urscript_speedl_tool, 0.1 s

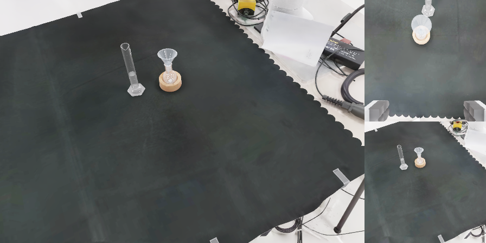R 60 432 816, 1 100 -1, -45 1 89, 78. Camera 748, -3 80 59, 100 4 0

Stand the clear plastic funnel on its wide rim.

speedl(in_tool([0.119, -0.089, 0.107, -0.63, -0.70, -0.52]), a=5)
rq_move(65)
